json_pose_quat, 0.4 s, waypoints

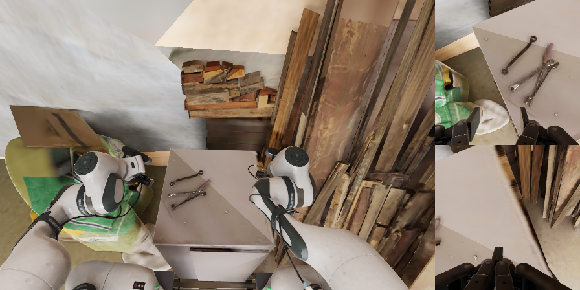R 381 -228 306, 28 0 -96, -34 -93 -10, 1. L 385 309 312, 39 -16 -91, -43 -90 -3, 56. Camera -61 11 1107, 63 -2 -78, 1 -100 3
{"right": {"position": [0.381, -0.228, 0.306], "rotation": [0.024, -0.973, 0.180, -0.141], "gripper": 0.001}, "left": {"position": [0.385, 0.309, 0.312], "rotation": [0.034, 0.952, -0.217, 0.212], "gripper": 0.056}}

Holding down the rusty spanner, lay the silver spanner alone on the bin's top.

{"right": {"position": [0.427, -0.086, 0.218], "rotation": [0.049, -0.932, 0.360, -0.018], "gripper": 0.000}, "left": {"position": [0.428, 0.263, 0.223], "rotation": [0.061, 0.878, -0.446, 0.164], "gripper": 0.055}}
